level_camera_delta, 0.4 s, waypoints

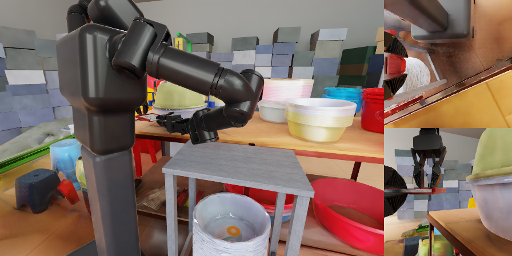R -166 225 939, -70 1 71, 1 100 -1, 4. L -278 214 1053, 15 98 -14, 71 0 71, 24. Camera 360, 0 28 96, 100 0 0

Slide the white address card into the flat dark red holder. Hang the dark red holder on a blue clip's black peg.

R492501507500500500496 L500500500500500500476
